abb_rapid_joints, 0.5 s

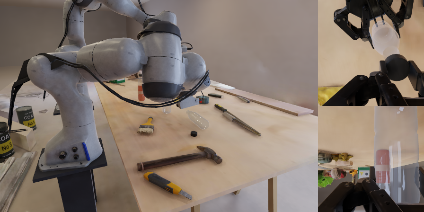R joints -56 79 70 -122 -18 147 -92, 503 9 104, -19 86 -48, -98 -22 -1, 53. L joints -34 9 5 -115 0 124 -111, 501 19 235, -1 1 -100, -99 16 1, 33. Camera 33 -1018 450, 35 87 -34, 93 -37 0
T_ROB_R: MoveAbsJ [-55.8,78.7,69.6,-122.3,-18.0,146.6,-91.5], vmax, fine, tool0;
T_ROB_R: g_MoveTo 52.7;
T_ROB_L: MoveAbsJ [-34.5,9.0,5.0,-115.1,-0.2,123.6,-111.3], vmax, fine, tool0;
T_ROB_L: g_MoveTo 32.7;

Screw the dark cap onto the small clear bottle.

T_ROB_R: MoveAbsJ [-55.8,78.7,69.6,-122.2,-18.0,146.6,-91.5], vmax, fine, tool0;
T_ROB_R: g_MoveTo 12.5;
T_ROB_L: MoveAbsJ [-34.5,11.3,4.7,-116.8,-0.9,128.4,-112.1], vmax, fine, tool0;
T_ROB_L: g_MoveTo 0.4;
